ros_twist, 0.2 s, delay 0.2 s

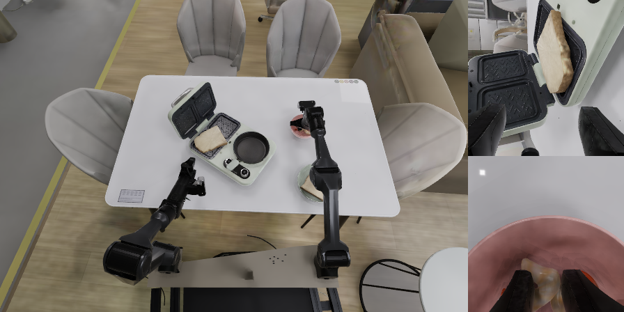R 602 -268 35, 39 -6 -92, 2 -100 7, 20. L 319 222 152, 91 -20 -35, -34 7 -94, 54. Camera -102 28 1035, 47 3 -88, 3 -100 -2

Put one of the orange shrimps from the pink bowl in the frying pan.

right_twist: {linear: {x: -0.024, y: 0.013, z: 0.087}, angular: {x: 0.08, y: -0.04, z: 0.00}}
right_gripper: {position: 0.014}
left_twist: {linear: {x: 0.000, y: 0.000, z: 0.000}, angular: {x: 0.00, y: 0.00, z: 0.00}}
left_gripper: {position: 0.055}
